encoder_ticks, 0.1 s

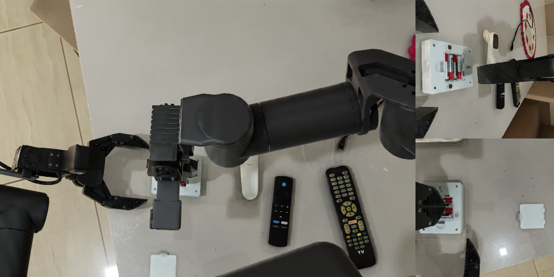R joints -70 -18 92 -104 19 14 85, 313 76 90, -8 2 -100, 27 96 0, 0. L joints -17 35 -30 -71 10 -21 -85, 334 115 34, -26 -86 -44, -95 30 -2, 101. Camera 157 44 1074, 21 -5 -98, -23 -97 0
1256,1842,3094,860,2264,2207,3019,0,1851,2451,1703,1236,2164,1804,1086,101

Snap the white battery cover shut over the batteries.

1256,1842,3094,860,2264,2207,3019,0,1930,2586,1733,1025,2103,1812,1136,101
